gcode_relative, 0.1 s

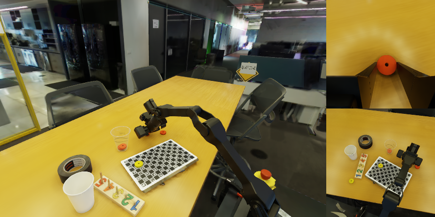R 619 -66 16, 58 -6 -81, -11 -99 0, 33. Camera 36 457 542, 60 -68 -42, -74 -67 3

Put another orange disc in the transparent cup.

G91 G1 X0.0 Y0.0 Z0.0 A0.0 B-0.2 C0.0 S21.5
